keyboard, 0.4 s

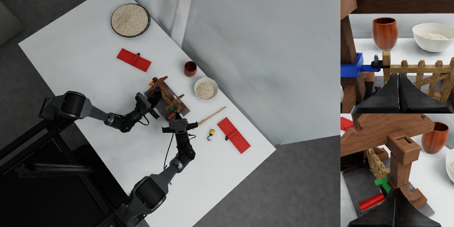R 34 1012 257, -15 43 89, 99 0 16, 0. L -57 1045 354, 75 23 62, 64 0 -77, 0. Camera 1132, 0 97 26, 100 0 0

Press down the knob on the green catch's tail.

R> f13 w1
